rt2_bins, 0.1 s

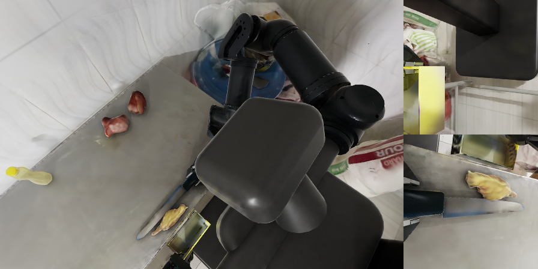R 216 8 27, 18 66 -73, 97 1 25, 41. L 59 219 -11, 0 -50 -87, 100 0 0, 3. Camera 94 105 833, 25 -30 -92, -76 -65 0

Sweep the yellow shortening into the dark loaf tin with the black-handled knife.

0 117 128 128 130 128 130 255 128 128 128 128 128 128 255
